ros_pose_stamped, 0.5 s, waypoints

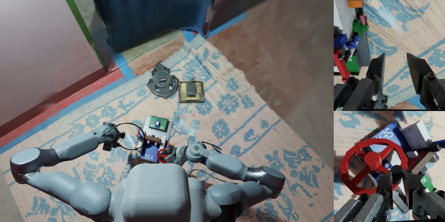R 269 -12 231, 17 51 -84, 66 57 48, 14. L 383 268 220, 24 -5 -97, 23 97 0, 29. Camera 48 -24 1555, 35 0 -94, 0 -100 0
right_pose: {position: {x: 0.2687, y: -0.0121, z: 0.2311}, orientation: {x: -0.367, y: -0.887, z: -0.280, w: 0.021}}
right_gripper: {position: 0.0144}
left_pose: {position: {x: 0.3832, y: 0.2681, z: 0.2204}, orientation: {x: 0.114, y: 0.986, z: -0.012, w: 0.122}}
left_gripper: {position: 0.0286}

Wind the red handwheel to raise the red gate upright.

right_pose: {position: {x: 0.2687, y: -0.0141, z: 0.2311}, orientation: {x: -0.366, y: -0.887, z: -0.281, w: 0.017}}
right_gripper: {position: 0.0255}
left_pose: {position: {x: 0.3843, y: 0.2679, z: 0.2199}, orientation: {x: 0.113, y: 0.986, z: -0.012, w: 0.122}}
left_gripper: {position: 0.0292}
